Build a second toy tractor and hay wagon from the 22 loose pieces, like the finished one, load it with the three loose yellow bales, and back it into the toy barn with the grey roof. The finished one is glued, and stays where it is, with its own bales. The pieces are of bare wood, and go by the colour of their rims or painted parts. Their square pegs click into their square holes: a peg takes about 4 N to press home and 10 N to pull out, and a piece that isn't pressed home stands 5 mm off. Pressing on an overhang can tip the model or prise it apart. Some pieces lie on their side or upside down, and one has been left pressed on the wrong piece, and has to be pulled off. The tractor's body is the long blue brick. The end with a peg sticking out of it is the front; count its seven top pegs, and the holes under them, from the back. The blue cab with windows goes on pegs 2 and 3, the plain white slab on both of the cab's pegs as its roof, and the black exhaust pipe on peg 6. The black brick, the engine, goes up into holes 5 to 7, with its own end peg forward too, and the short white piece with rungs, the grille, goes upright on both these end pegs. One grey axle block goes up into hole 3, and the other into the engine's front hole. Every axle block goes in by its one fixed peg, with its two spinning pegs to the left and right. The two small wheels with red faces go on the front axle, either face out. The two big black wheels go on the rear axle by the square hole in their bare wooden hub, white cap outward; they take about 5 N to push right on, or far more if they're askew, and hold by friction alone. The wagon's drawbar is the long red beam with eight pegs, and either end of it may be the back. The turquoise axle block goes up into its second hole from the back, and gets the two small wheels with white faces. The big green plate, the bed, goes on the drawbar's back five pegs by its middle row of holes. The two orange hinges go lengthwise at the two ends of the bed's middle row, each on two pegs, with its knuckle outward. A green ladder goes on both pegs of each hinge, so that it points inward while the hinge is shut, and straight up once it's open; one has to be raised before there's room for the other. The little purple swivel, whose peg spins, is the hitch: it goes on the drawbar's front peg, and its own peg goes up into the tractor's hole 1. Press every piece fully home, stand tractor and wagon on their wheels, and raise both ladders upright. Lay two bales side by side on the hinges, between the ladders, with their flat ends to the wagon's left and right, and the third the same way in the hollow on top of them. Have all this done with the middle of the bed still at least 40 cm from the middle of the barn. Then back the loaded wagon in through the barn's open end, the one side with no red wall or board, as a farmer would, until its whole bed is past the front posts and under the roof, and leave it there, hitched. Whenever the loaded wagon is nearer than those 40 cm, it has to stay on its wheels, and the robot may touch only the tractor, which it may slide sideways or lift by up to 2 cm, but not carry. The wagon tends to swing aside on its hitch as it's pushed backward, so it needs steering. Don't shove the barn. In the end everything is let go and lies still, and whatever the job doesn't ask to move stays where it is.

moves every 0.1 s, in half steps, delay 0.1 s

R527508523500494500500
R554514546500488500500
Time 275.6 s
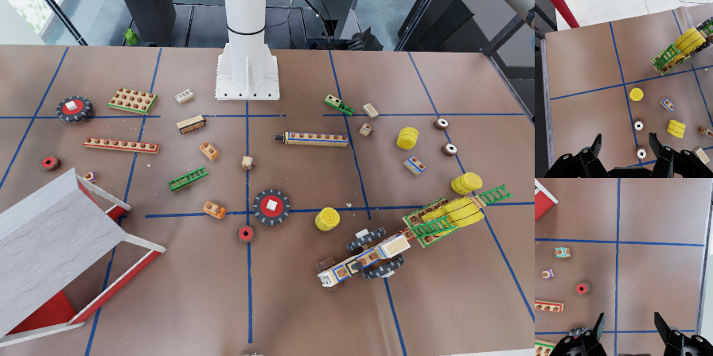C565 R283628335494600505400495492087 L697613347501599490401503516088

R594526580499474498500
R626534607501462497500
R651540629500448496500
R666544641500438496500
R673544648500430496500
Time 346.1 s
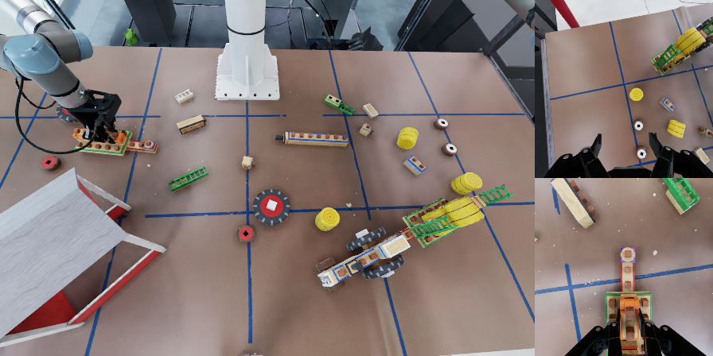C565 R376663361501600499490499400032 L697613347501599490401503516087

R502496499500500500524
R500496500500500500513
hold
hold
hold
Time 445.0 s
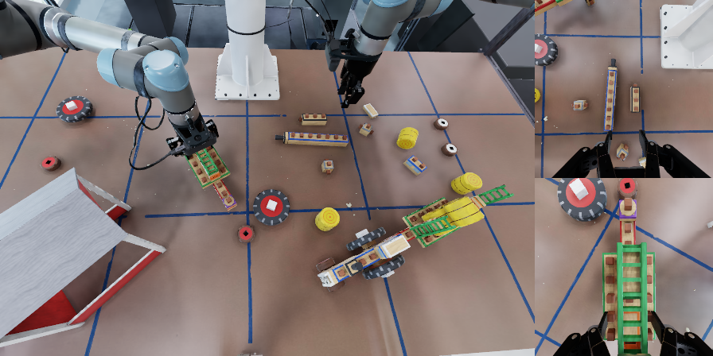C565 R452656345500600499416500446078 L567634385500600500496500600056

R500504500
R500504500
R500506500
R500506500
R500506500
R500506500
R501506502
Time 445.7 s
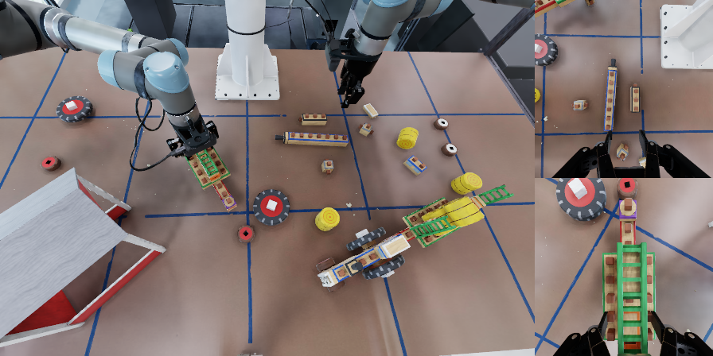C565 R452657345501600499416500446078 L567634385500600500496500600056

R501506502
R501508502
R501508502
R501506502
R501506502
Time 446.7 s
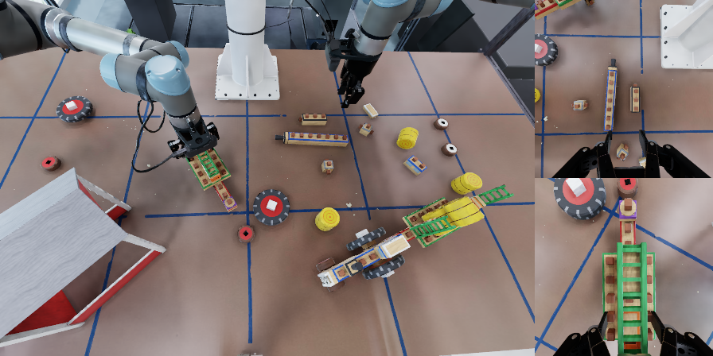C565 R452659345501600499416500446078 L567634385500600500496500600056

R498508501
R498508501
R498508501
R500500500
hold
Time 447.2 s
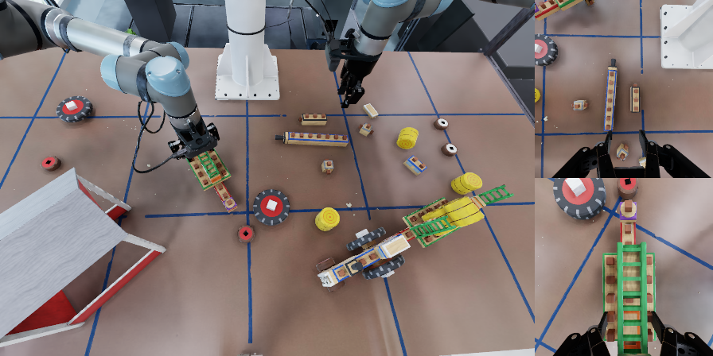C565 R452660345501600498416500446078 L567634385500600500496500600056

R498498501
hold
hold
hold
L533506496500494500520
L566512488500486500520
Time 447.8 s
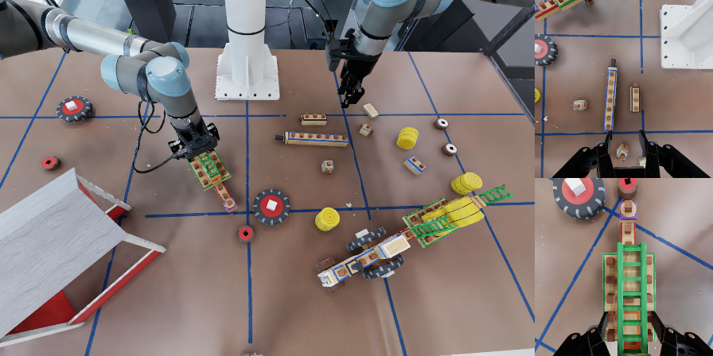C565 R452660345501600498416500446078 L567634385500600500496500600056

L619522481502472499520
L659530474502458499520
L689536469502444499507
L709538466500432500500
L719540464500422500500
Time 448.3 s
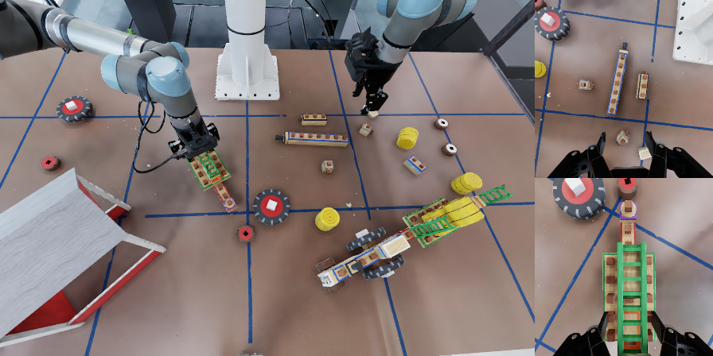C565 R452660345501600498416500446078 L581637382500600500483500599075

L724540464500416500500
L726542464500410500500
L728542466500406500500
L728540466500404500500
L729540465500404500500
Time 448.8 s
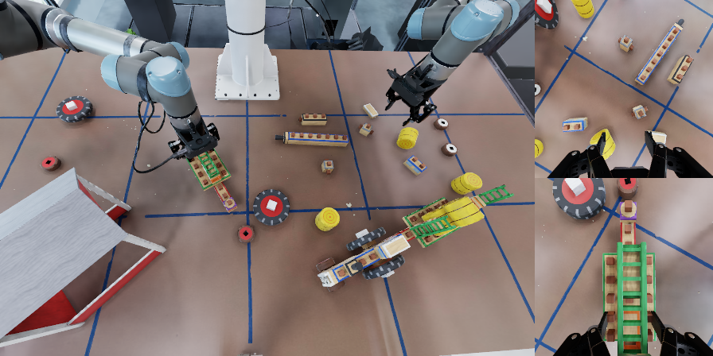C565 R452660345501600498416500446078 L617644376500600500440500580075

L729540465500406500500
L729540465500408500500
L728540466500414500500
L726540467500420500500
L711542469500432500500
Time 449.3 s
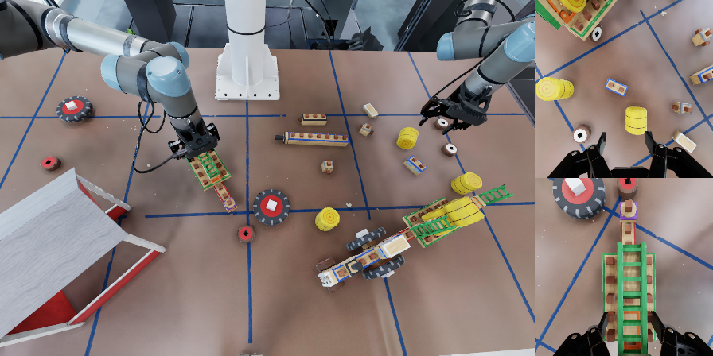C565 R452660345501600498416500446078 L651650370500600500410500543075

L695544467500442500500
L653554476500458500500
L617566482500472500500
L573554489500482500500
L543540494501490502500
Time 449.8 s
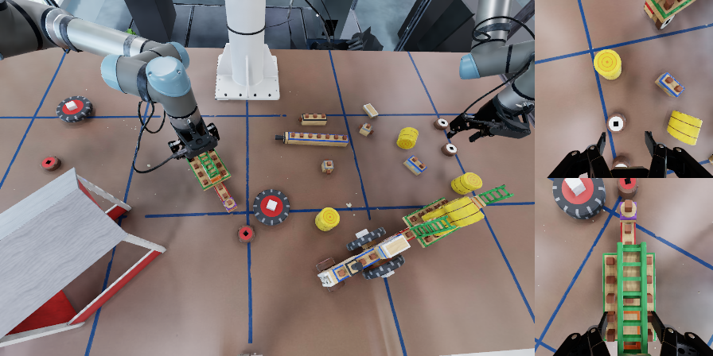C565 R452660345501600498416500446078 L678657366501600500401501517075

L522522498
L511512498
L504506500
hold
hold
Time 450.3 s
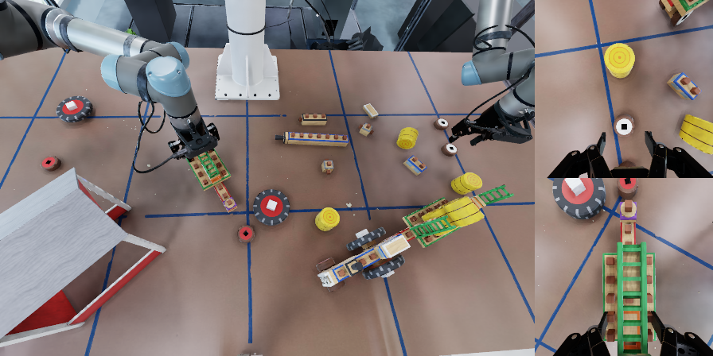C565 R452660345501600498416500446078 L682661365500600500401500514075

hold
hold
hold
L500530500499498498487
L501560502499496498487
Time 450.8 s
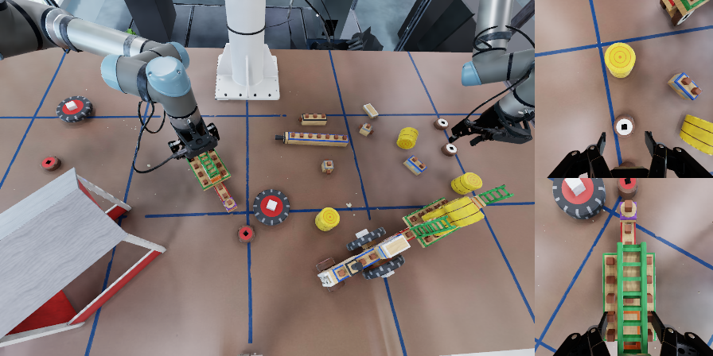C565 R452660345501600499416500446078 L682661365500600500401500514075

L501576502499496498487
L501582502
L501568502500498500492
L500552500500498500495
L498534501500498500495
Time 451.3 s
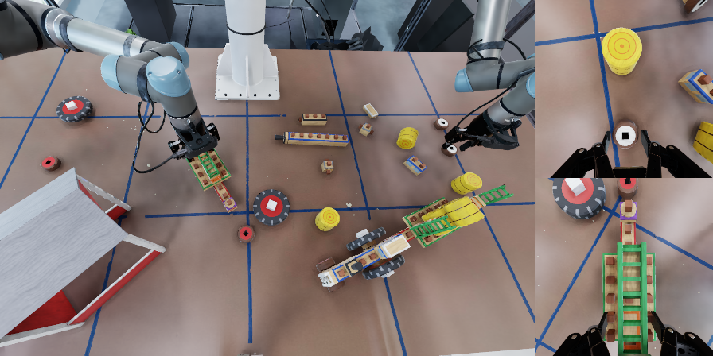C565 R452660345501600499416500446078 L682671365500600500401500512062

L498520501500500500495
L498510501500500500486
L500506500500500500488
L500502500500500500488
L500502500500500500488
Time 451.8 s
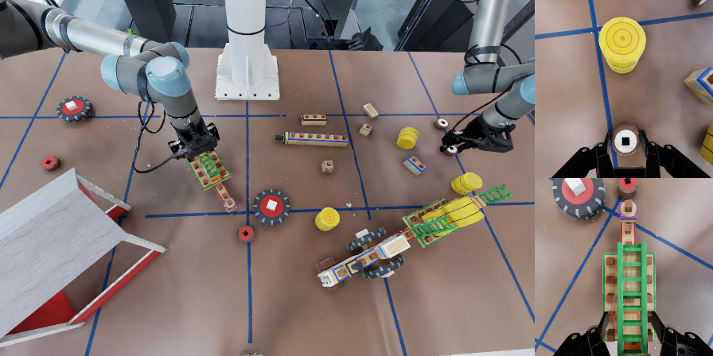C565 R452660345501600499416500446078 L682674365500600500401500511054

L501500502500500500493
L502494503500500500493
L502494503500500500493
L501496502
L501496502
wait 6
R518468498500500496490 L496464500
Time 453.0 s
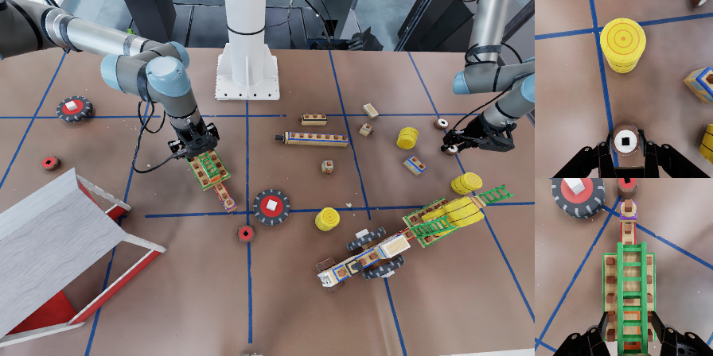C565 R452660345500600499416500446078 L682673365500600500401500511052

R535436499501502494490 L488428500498502501490
R584404498510508475490 L460382497493506504490
R628382499519516455490 L432348494488512508490
R655382498524520442490 L390338492481518512490
R673384499528522432490 L356340490478522517490
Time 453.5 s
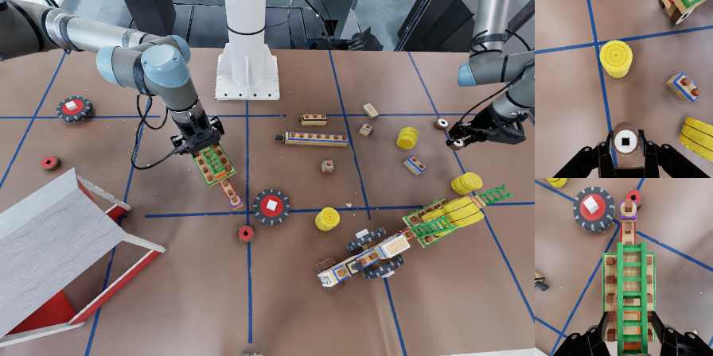C565 R460650345509600502414509449078 L678661365499600497401499513052

R658402498526520441490 L324360489474526519490
R641418498523516450490 L302380487471528521490
R599442498516510466490 L283406487467532523490
R564464499510506479490 L272424485464534525490
R535480499505504490490 L263442486461536528490
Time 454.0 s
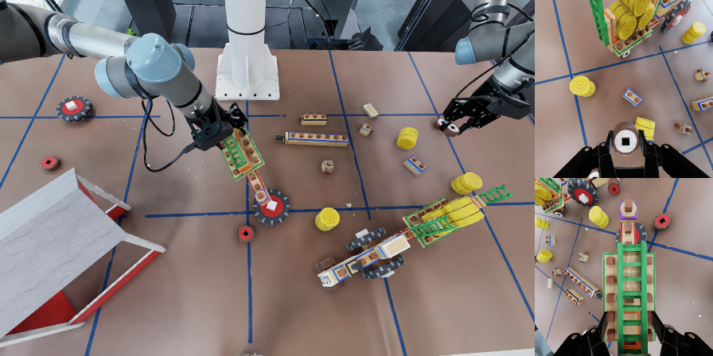C565 R482637345537592512417539460078 L653641363488598485404492527052

R518490498 L258454486460538530490
R511494498 L257464487460538530490
R505498497 L255472488458540531490
L251476486457540533490
L251480486457542533490
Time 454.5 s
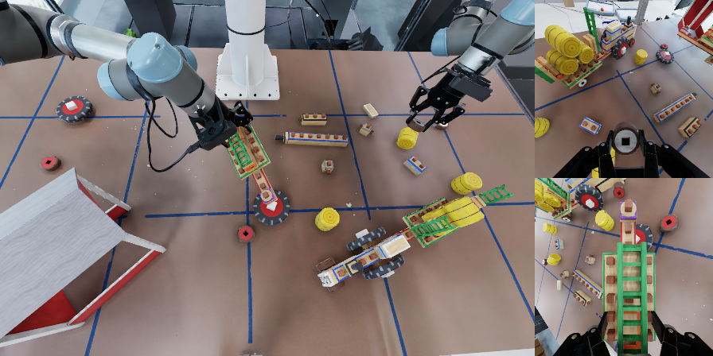C565 R485635345540591513418542462078 L617635361470590469413487548052

L251484486457542533490
L251488489458542534490
L252492488458542531490
L253496489458540531490
L253500489460538530490
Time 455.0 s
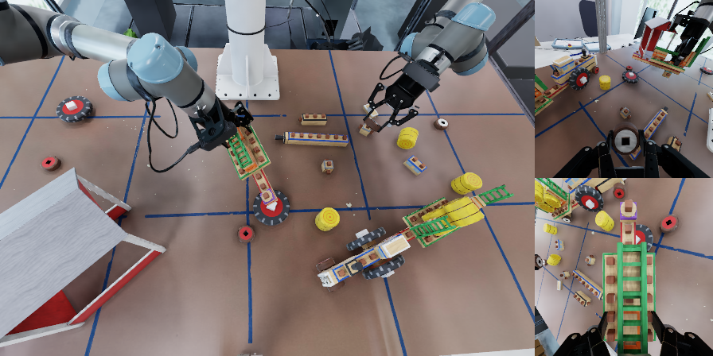C565 R486635344541591513418542462078 L580632358448575460429487569052

L253502489460538530490
L253504489463536528490
L254506491465534527490
L254510491467532526490
L256516490467530523490
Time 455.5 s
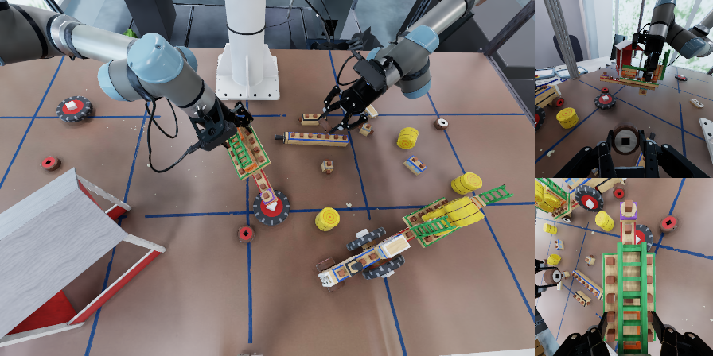C565 R485635344541591512418542462078 L544633356430558458445493583052

L270524490472526520490
L284532489476522518490
L317536484483516514490
L345540481489512509490
L392532484494506506490
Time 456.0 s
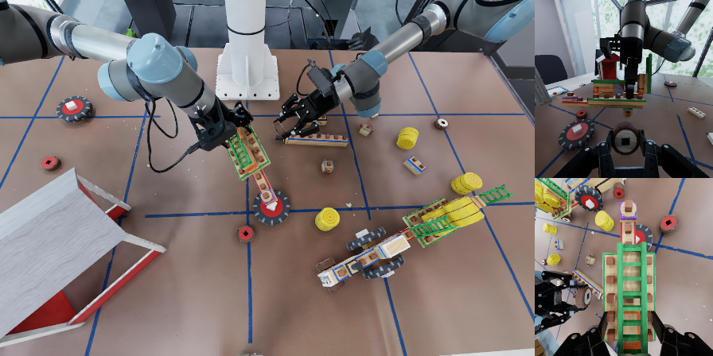C565 R485635344540591512418542462078 L514636354420545461456500590052

L431522489
L461514494
L480508499
L488504500
L494504502
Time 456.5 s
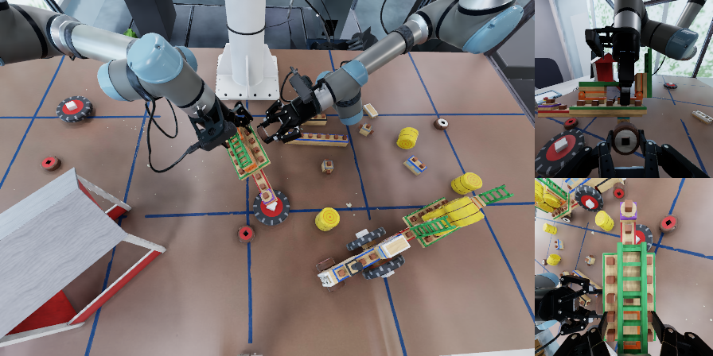C565 R485635344540591512418542462078 L501639352418542462458501591052

L497502502
hold
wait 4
L488502489497502499490
L473504477
L473504477
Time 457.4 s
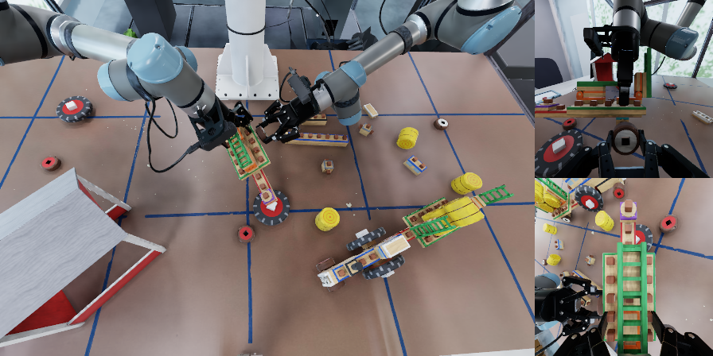C565 R485635344540591512418542462078 L500640352418542462459501591052

L479502478
L489500486
L495500492
L498500494
hold
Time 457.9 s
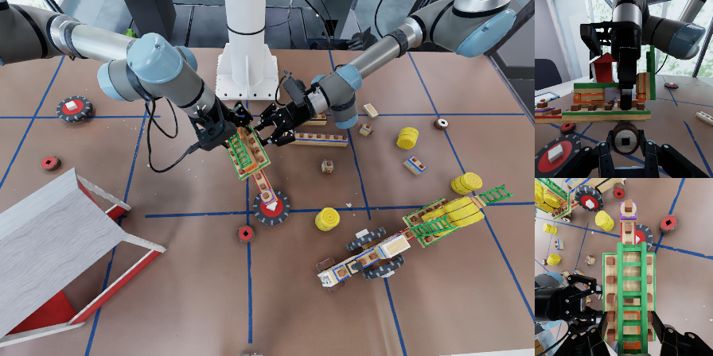C565 R485635344540591512418542462078 L497641349417542462459502591052

hold
hold
hold
hold
hold
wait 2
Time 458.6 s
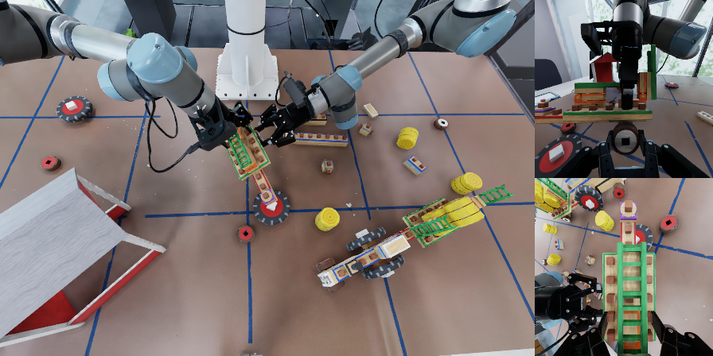C565 R485635344540591512418542462078 L497641349417542462459502591052

hold
hold
hold
hold
L497500502
L497500502498500501490
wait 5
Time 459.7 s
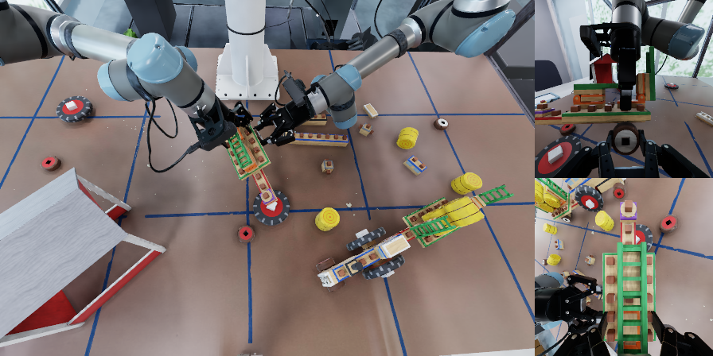C565 R485635344540591512418542462078 L496640349417541462459503591052

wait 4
L500500500
L497500499
hold
L496500498
L496502498
L496502498
L496502498
L496502498
L496502498
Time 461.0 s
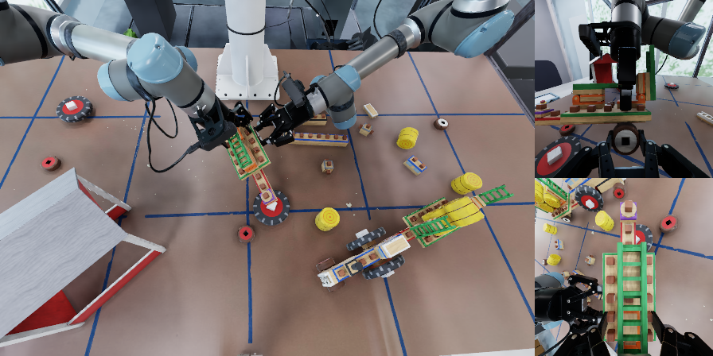C565 R485635344540591512418542462078 L496641349417541462459503591052

L496502498
L496502498
L496502498
L496502498
L496502498
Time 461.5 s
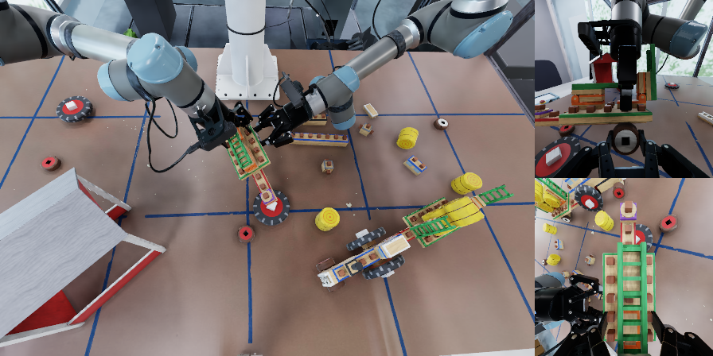C565 R485635344540591513418542462078 L495641349417541462459503591052

L493502497
L496500498
L496502498
L496502498
L494502499
